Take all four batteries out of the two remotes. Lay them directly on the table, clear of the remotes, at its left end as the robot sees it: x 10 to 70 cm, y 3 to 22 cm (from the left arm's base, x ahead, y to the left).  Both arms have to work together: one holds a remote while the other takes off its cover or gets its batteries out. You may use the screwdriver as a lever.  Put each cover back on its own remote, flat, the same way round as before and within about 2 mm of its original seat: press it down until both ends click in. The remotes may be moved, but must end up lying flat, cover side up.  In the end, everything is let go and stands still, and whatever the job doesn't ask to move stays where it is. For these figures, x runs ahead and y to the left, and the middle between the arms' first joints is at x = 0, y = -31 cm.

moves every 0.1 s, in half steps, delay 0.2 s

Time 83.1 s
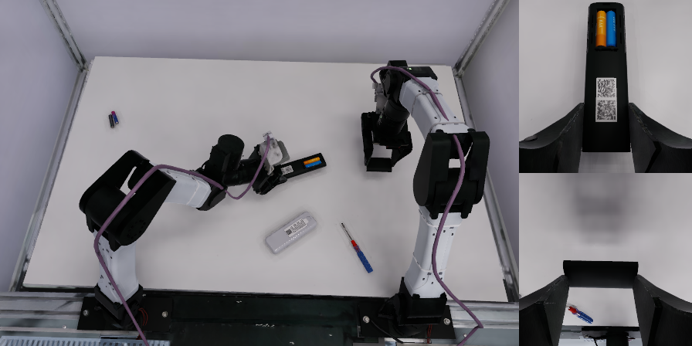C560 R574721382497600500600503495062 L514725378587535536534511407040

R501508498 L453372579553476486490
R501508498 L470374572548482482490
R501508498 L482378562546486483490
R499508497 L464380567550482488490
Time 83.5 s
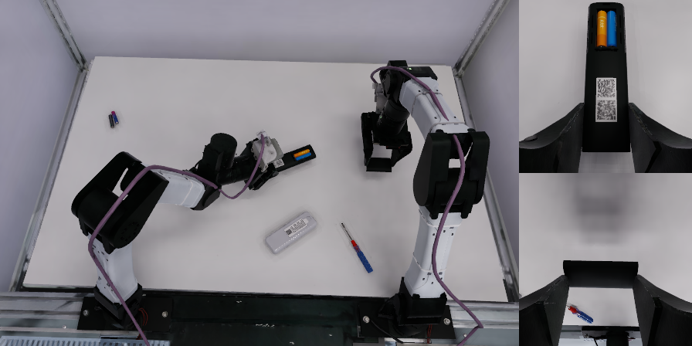C560 R574721382497600500600503495062 L508723382582535545540520411040

R499508497 L439378579554474491490
R499508497 L445378576553476490490
R501506498 L465376568548482487490
L478378560548486487490
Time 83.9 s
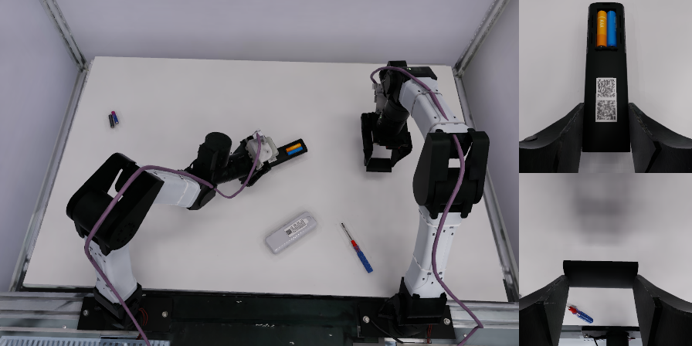C560 R574722382497600499600503495062 L503723386577536552545526414040

L462378563550482491490
L435376574554474496490
L443376570552476492490
L447376568552478492490
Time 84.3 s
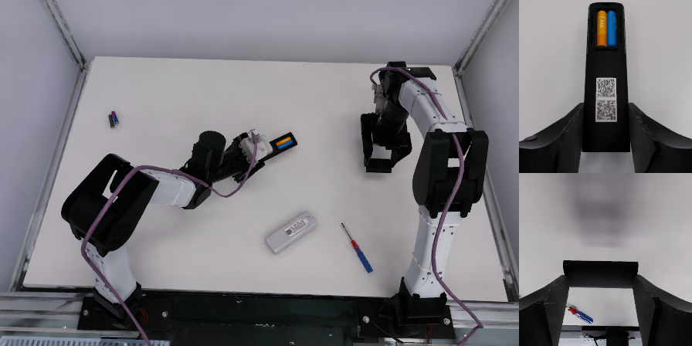C560 R574722382497600499600503495062 L498723389573537558548533419040

L443380565551476496490
L428380567553472500490
L436376565553474497490
L443376563551476496490
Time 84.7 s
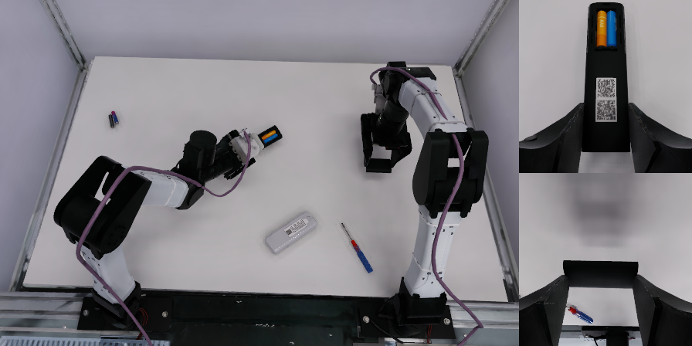C560 R574722382497600499600503495062 L489722392565538566552541425040

L437378561552476499490
L421380560553472504490
L432380557550476501490
L439378558550478498490
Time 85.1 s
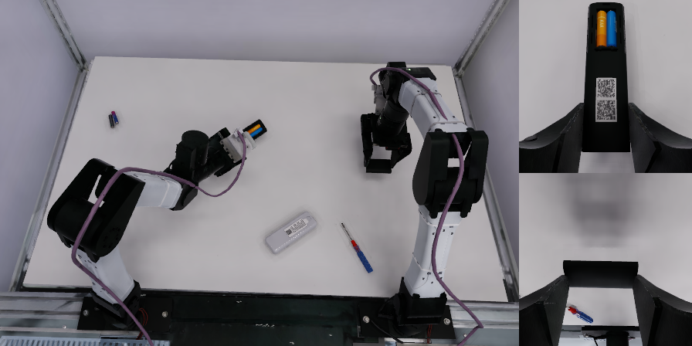C560 R574722382497600498600503495062 L480722395556539573555549432040

L434378554550476501490
L417382550552472506490
L430380549549474502490
L438376552550476501490
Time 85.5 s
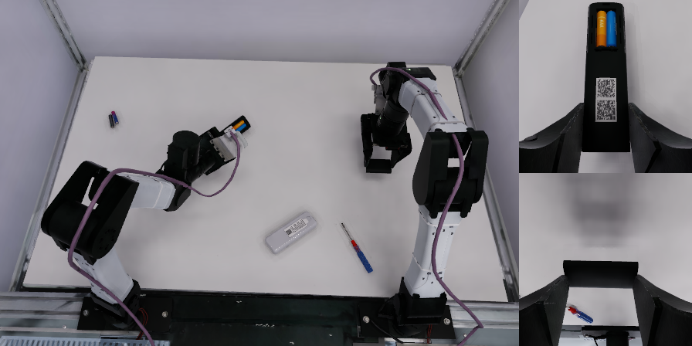C560 R574722381497600498600503495062 L471722397546540579556556439040

L435370550550476505490
L445374545548480501490
L425370543549474507490
L429374541547476506490
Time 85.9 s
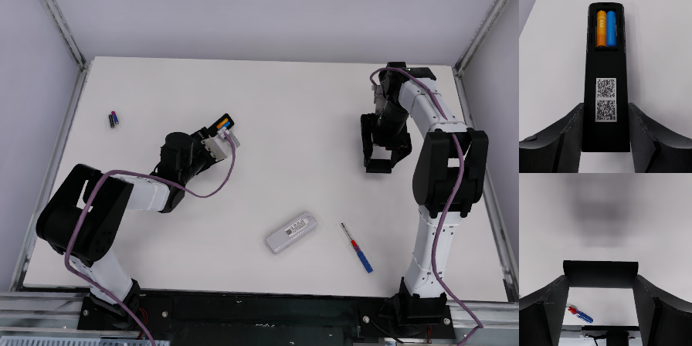C560 R574722381497600498600503495062 L462721398535541584556563446040

L413378535545472512490
L401378532543468515490
L421382531542474509490
L432382529543476508490
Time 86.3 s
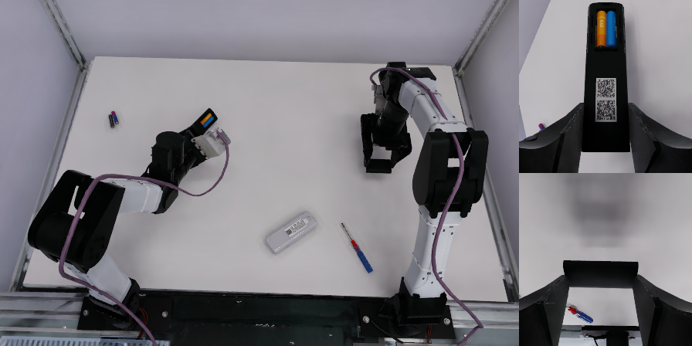C560 R574722381497600498600503495062 L453719399524540589554570454040

L428384524541476511490
L410386518540470515490
L407384519540470515490
L399380513541466518490
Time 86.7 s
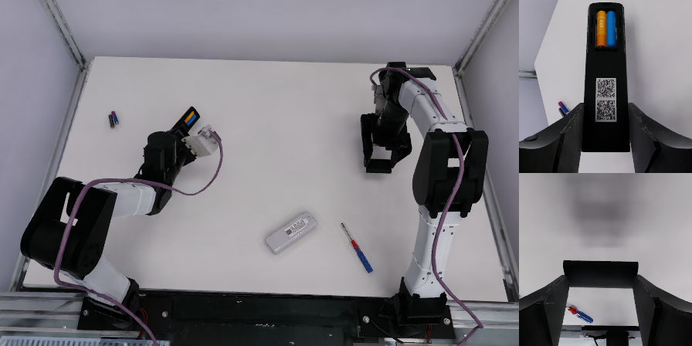C560 R574722381497600498600503495062 L444717398513540591551576459040

L401384507539466522490
L409388506537470520490
L403388499536468522490
L400388494535466524490
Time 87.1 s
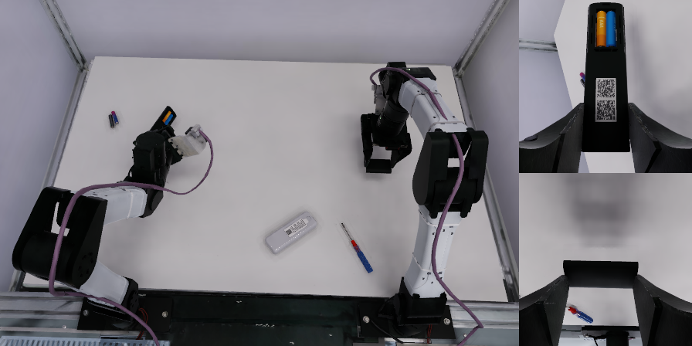C560 R574722381497600498600503495062 L432714396497539592545582466040

L409392496533468523490
L406392489532466524490
L404394485531466526490
L412398483530468523490
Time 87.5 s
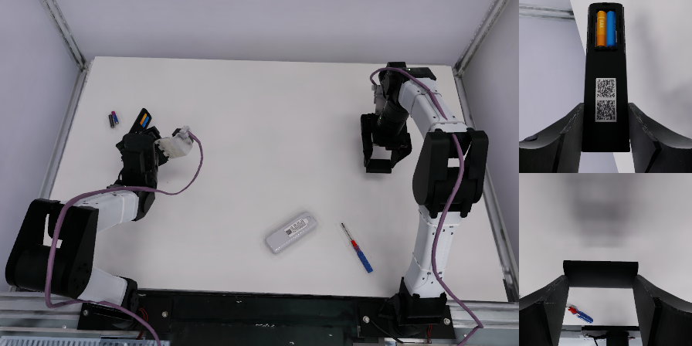C560 R574722381497600498600503495062 L420711393482539590538588470040

L407404477529466525490
L410410475529466525490
L418416475527468524490
L427426479529472522490
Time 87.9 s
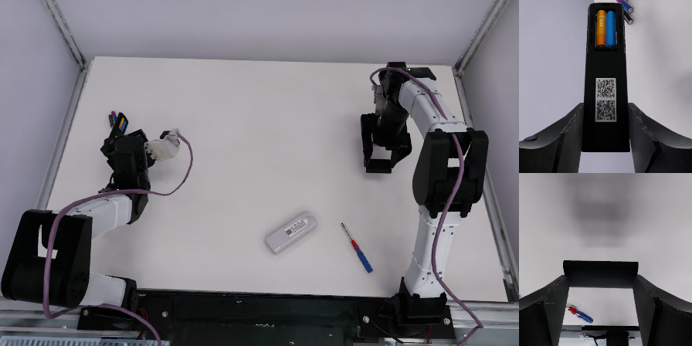C560 R574722381497600498600503495062 L410709388467538586530591471040

L440430488532476517490
L448434494534478514490
L456430501538480512490
L460428509539482510490
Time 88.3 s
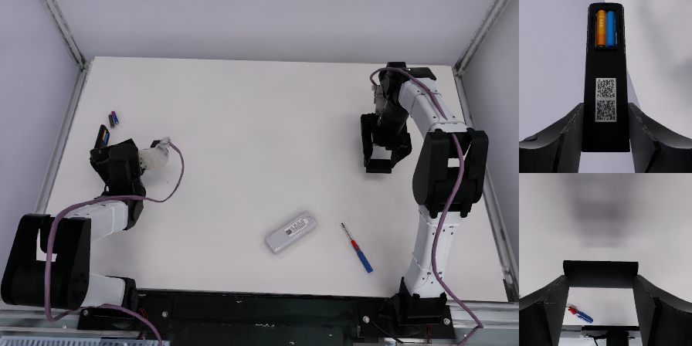C560 R574722381497600498600503495062 L402712381455539581523592468040

L464430510539484510490
L466432511538484509490
L466430511539486507490
L465432512539484507490
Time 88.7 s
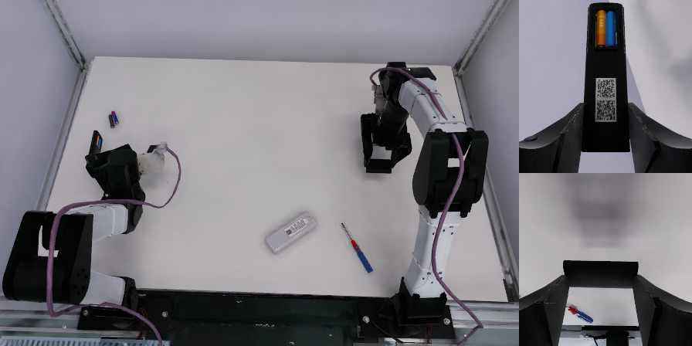C560 R574722381497600498600503495062 L399714379451538578520593468040

L465432512539486507490
L471430514538486504490
L476426517538488504490
L479420520539490503490
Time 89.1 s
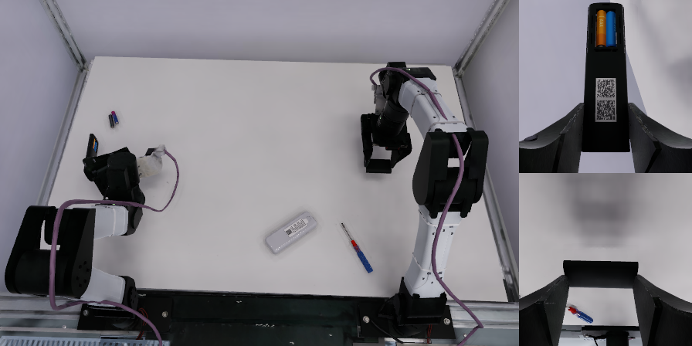C560 R574722381497600498600503495062 L397715378448537577518593467040

L481420521539490503490
L481422521539490503490
L481422521539490503490
L483424522539492503490
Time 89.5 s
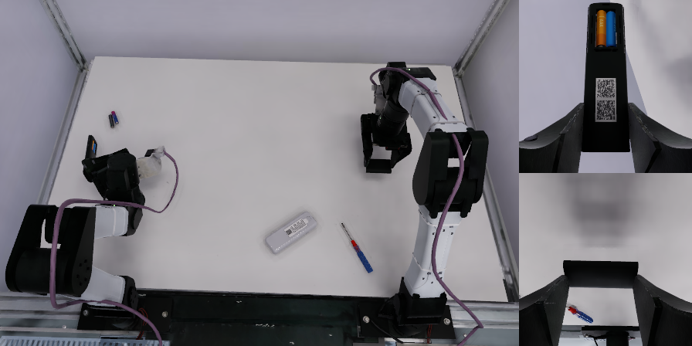C560 R574722382497600498600503495062 L396715377447537576517593467040

L487430523536494500490
L494438523532498500490
L501448520527500499490
L502456518523502499490
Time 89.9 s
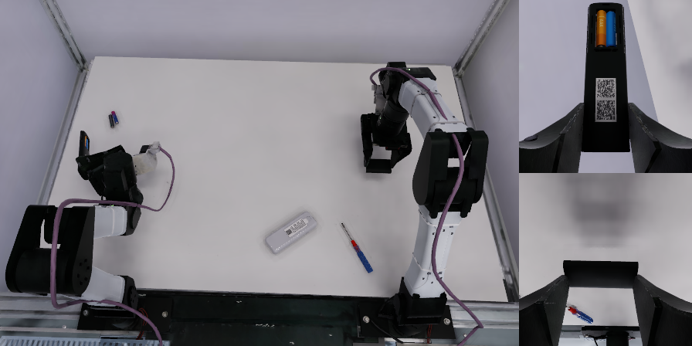C560 R574722382497600499600503495062 L394712378443531576517595474040

L501468513517502500490
L502480508511502498490
L502492504
hold
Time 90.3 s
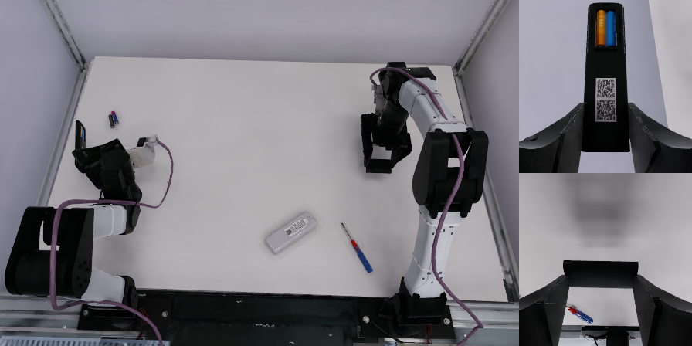C560 R574722382497600499600503495062 L394706380443524579517597483040

L503504502
L503506502
L503506502
L502508501
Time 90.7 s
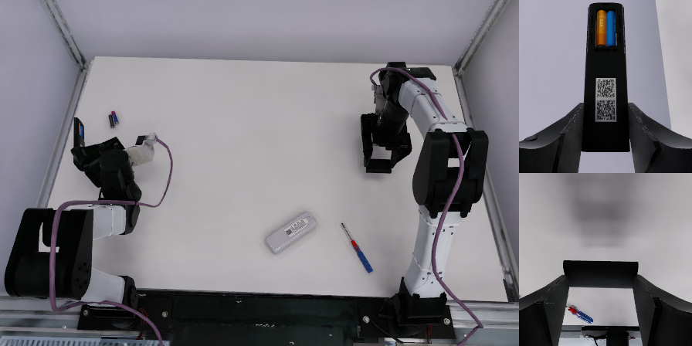C560 R574722382497600499600503495062 L394705380443522579517597486040

L502508501
L503508499
L501508498
L501506498
L501506498
L501532498487500505490
L501556498477500509490
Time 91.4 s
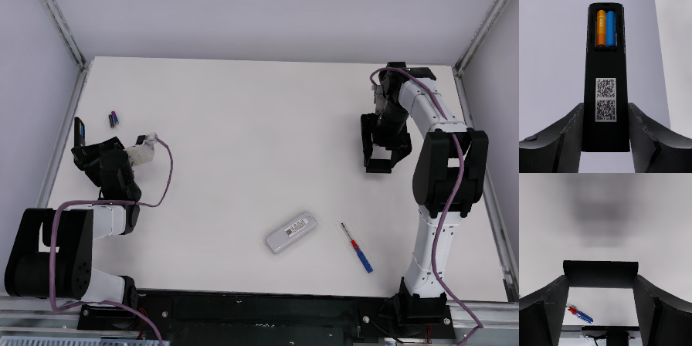C560 R574722382497600499600503495062 L394705380444522580518597486040

L501556498477502509490
L502560497475504512490
L501546496479504513490
L501538496484504513490
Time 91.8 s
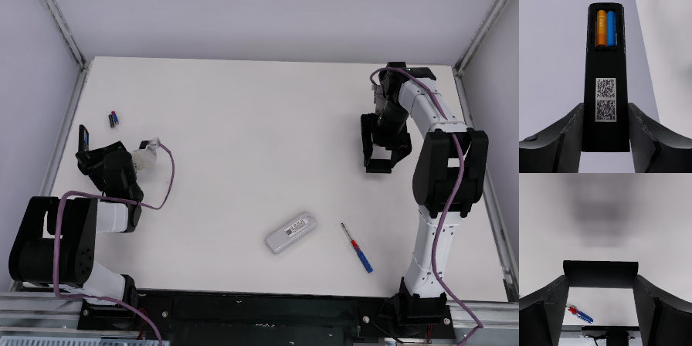C560 R574722382497600499600503495062 L394712380443528578517596477040

L503540492482506516490
L501534491482506519490
L502526489486506517490
L502524487484506520490
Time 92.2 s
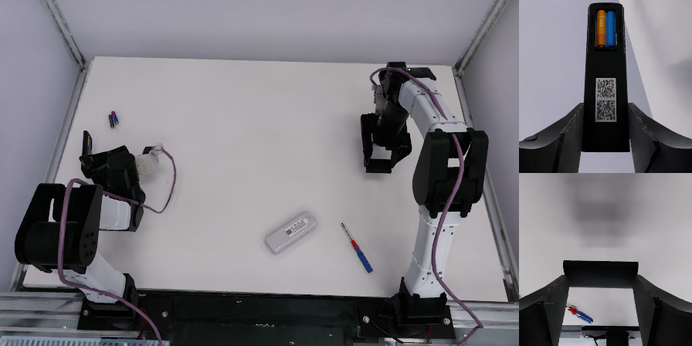C560 R574722382497600499600503495062 L394717381443531576512595470040

L502518487486508524490
L503514488486510527490
L502514487487510530490
L503506488487510530490
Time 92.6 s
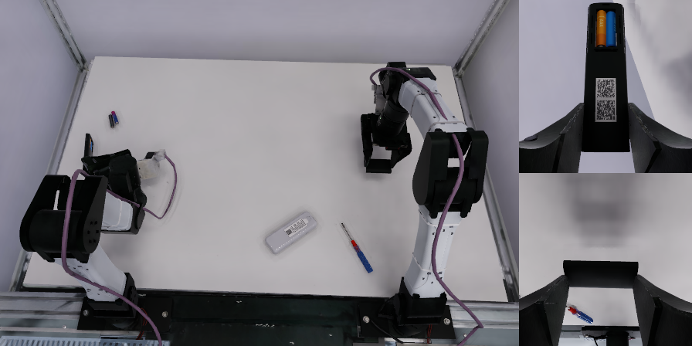C560 R574722382497600499600503495062 L394719381443531576505594465040

L503500492491510528490
L503496492491510528490
L502496489492510526490
L502494489488510525490
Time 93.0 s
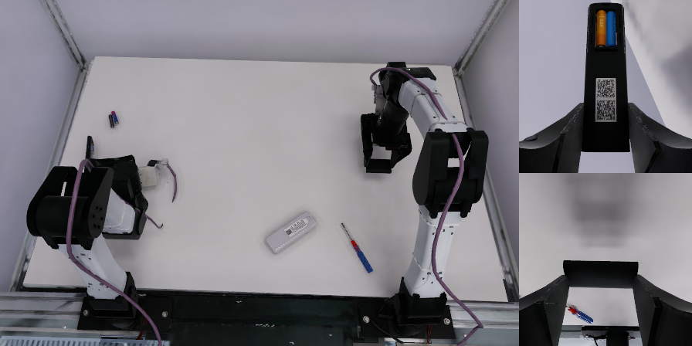C560 R574722382497600499600503495062 L394721380443529577493592460040

L502490489484510523490
L501488491481508521490
L498488492480508518490
L498488492480508515490
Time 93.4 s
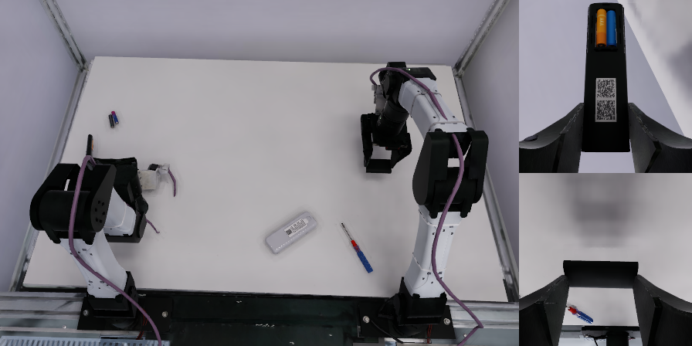C560 R574722382497600499600503495062 L394719380444527578483589458040

L497494491478508514490
L500504490479506513490
L500508490483504510490
L501512491487502508490
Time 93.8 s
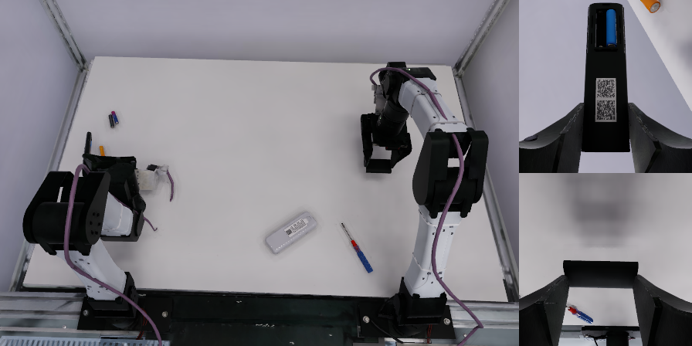C560 R574722382497600499600503495062 L394716381445527579477586454040

L500508493491502506490
L500506493492502504490
L500508493492502504490
L500508493492500504490
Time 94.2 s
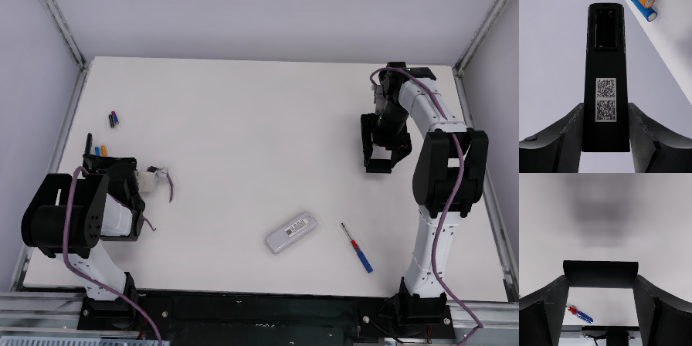C560 R574722382497600499600503495062 L394717380445529578475584452040

L500504493
L498504492
L500502493
L499500494
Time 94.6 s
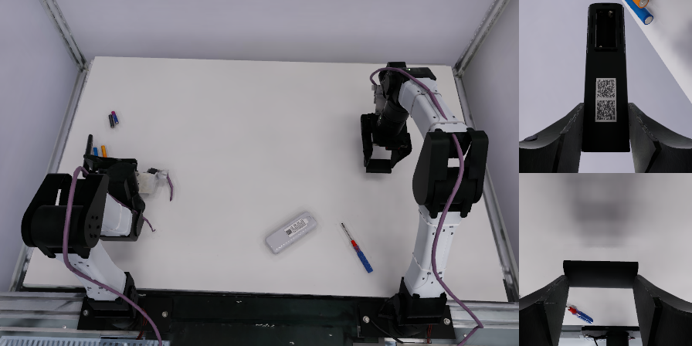C560 R574722382497600499600503495062 L394717380445530578473582449040

hold
hold
hold
hold
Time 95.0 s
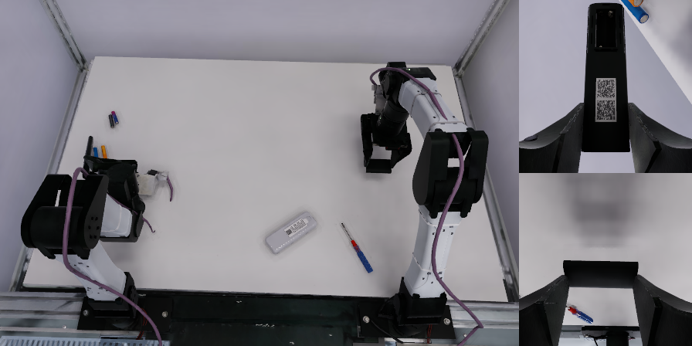C560 R574722382497600499600503495062 L394718380445531578473581449040

hold
hold
hold
hold
L515476513512506493490
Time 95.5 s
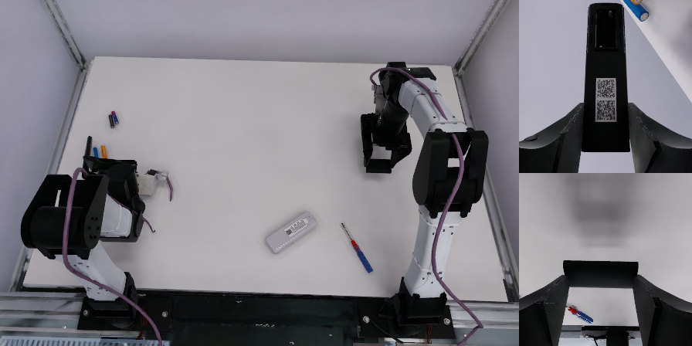C560 R574722382497600499600503495062 L394717379445531577473581449040

L526450525522512486490
L530442530526514484490
L551460547527520475490
L569488562525528466490
L587504574523534460490
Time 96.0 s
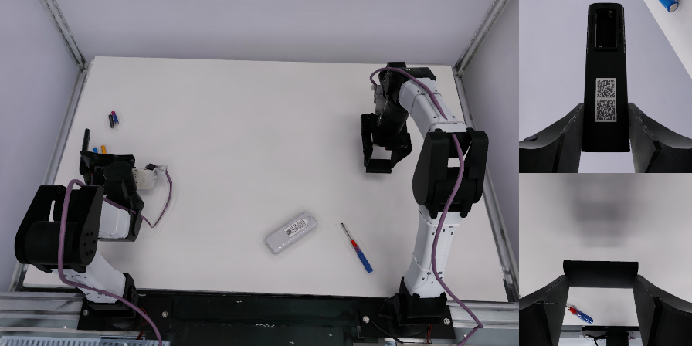C560 R574722382497600499600503495062 L395711380446525580475586456040

L595504577523538455490
L572502561518530464490
L574500558516530462490
L581502558515532460490
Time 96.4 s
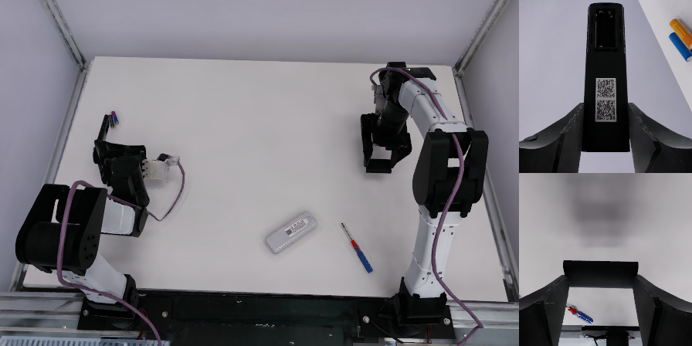C560 R574722382497600499600503495062 L405709387460523589483593468040

L573502550511528466490
L588506553509532462490
L592508550507532461490
L580510545505528465490
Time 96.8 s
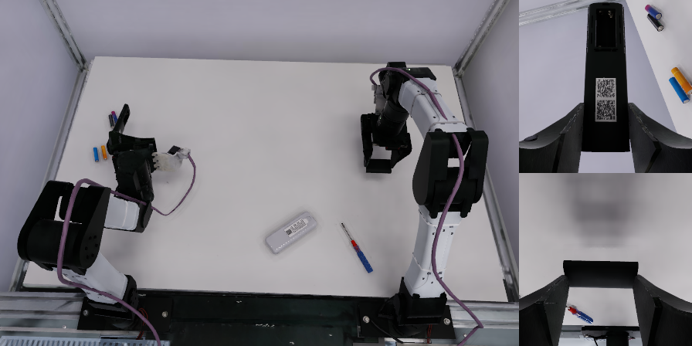C560 R574722382497600499600503495062 L413708393474522594493597476040

L589510546504532462490
L594514543501532460490
L583514538500528464490
L598512538499532463490
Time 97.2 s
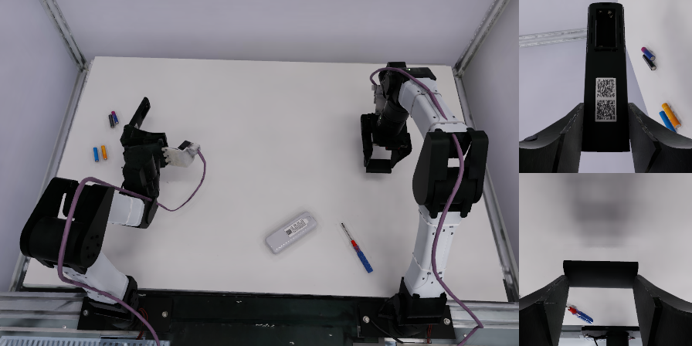C560 R574722382497600499600503495062 L422708397487521597505598479040

L602514536498534460490
L588514531496530466490
L599514529494532462490
L604516525493534461490
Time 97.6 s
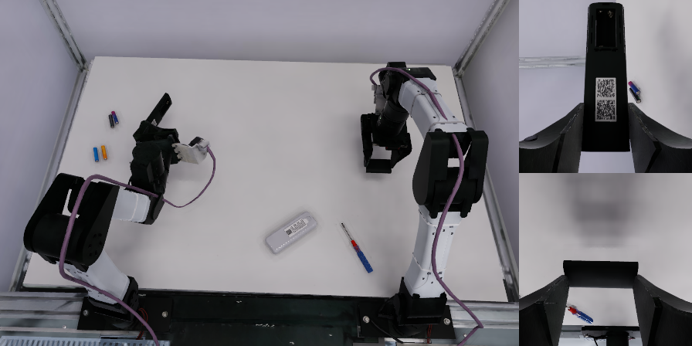C560 R574722382497600499600503495062 L433709401502521598517596479040

L595514524493530464490
L603516519492532463490
L608516516487534462490
L597514513489530466490
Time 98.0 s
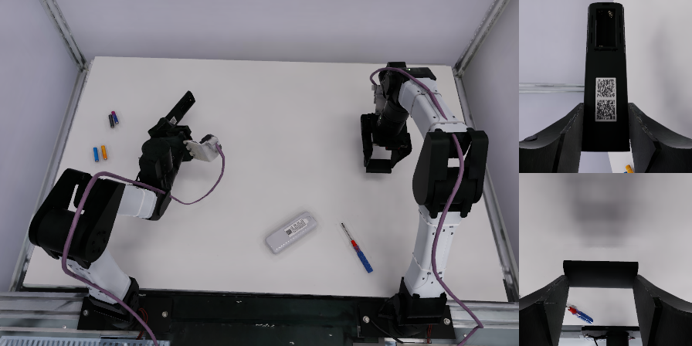C560 R574722382497600499600503495062 L444709403516522596527593475040

L605514509486532464490
L608518506484534463490
L597518503484530467490
L605516499482532466490
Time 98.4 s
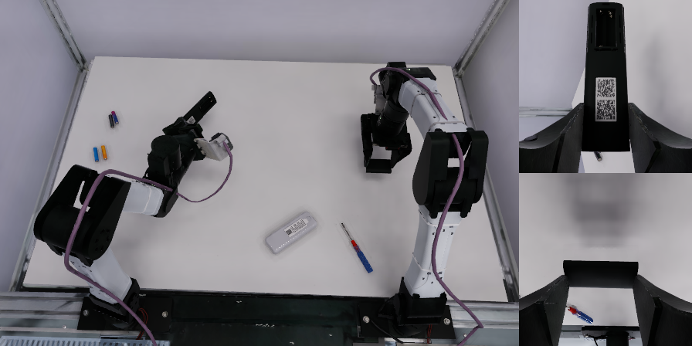C560 R574722382497600499600503495062 L456710404530522593537587468040

L610514495480534465490
L600512496481530468490
L606514490479532466490
L608514484477534467490
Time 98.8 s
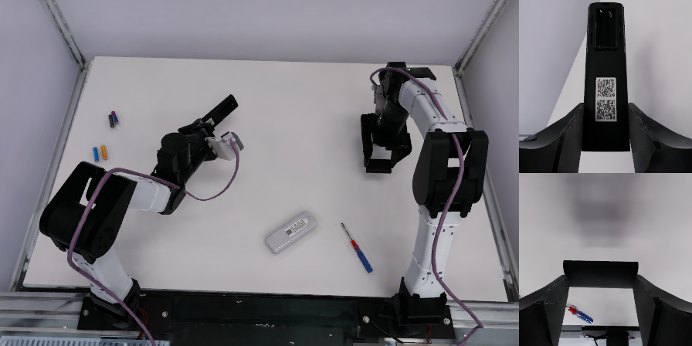C560 R574722382497600499600503495062 L467711403543523587544579458040

L596514483477530470490
L602514478474532470490
L606514473473534469490
L595514475475530473490
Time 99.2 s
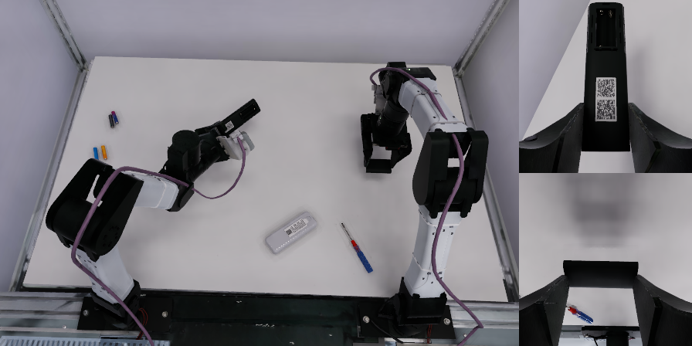C560 R574722382497600499600503495062 L479712401556523580548570447040

L599516468472532474490
L601516462468534473490
L590514467471530475490
L595516461468532476490
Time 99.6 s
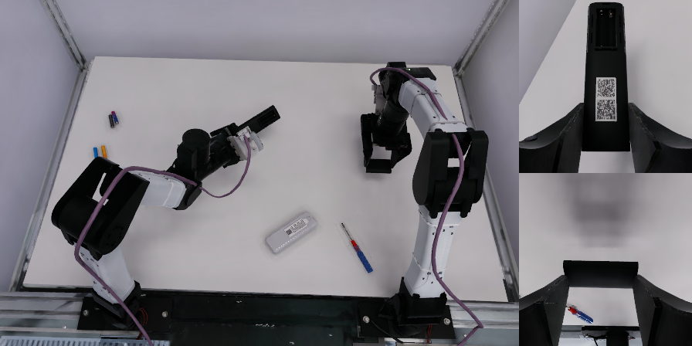C560 R574722382497600499600503495062 L490712397566524571548559435040

L598518453465534476490
L587518458469530479490
L590516450466532479490
L590518443463534480490
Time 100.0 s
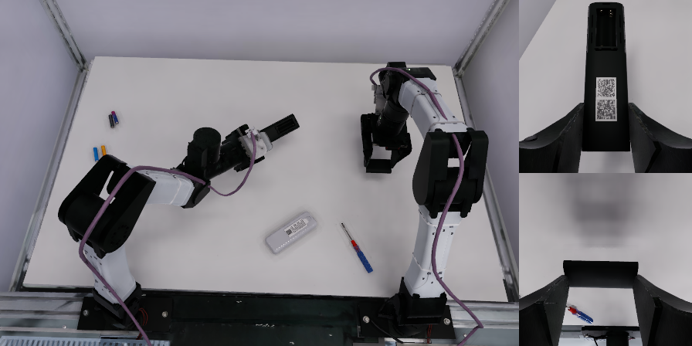C560 R574722382497600499600503495062 L501713393576524560546546424040

L579516452466530482490
L583522443462532484490
L582530437460534485490
L573530443463530487490
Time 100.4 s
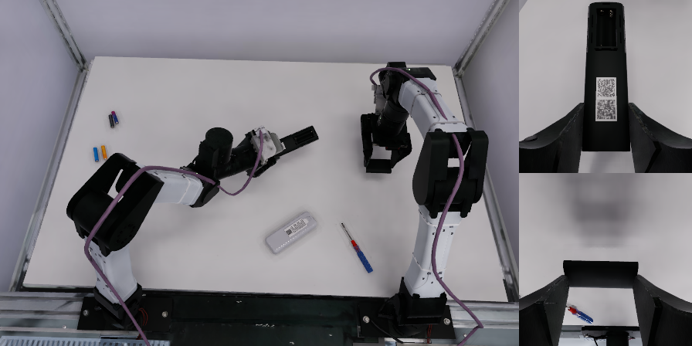C560 R574722382497600499600503495062 L510714387584525548540532414040

L566548443464528490490
L557566445464526492490
L556578443463526494490
L547560457473522494490
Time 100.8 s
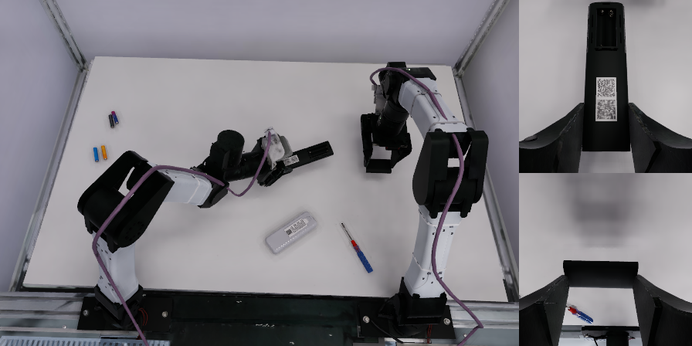C560 R574722382497600499600503495062 L518718380589527536532517407040

L536536469481516492490
L528514483491512492490
R470500499500490500490 L526506491494510491490
R439500497500482500490 L524514490495512494490
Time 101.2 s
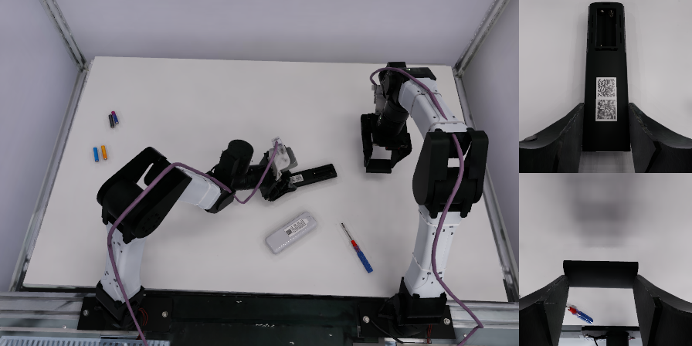C560 R574722382497600499600503495062 L521729374590533527528504404040

R432500497500480500490 L522516489493512495490
R415498497500474500490 L522514489495512494490
R415498497500474500490 L521514490495510494490
R428498502500480500490 L521512490495510494490
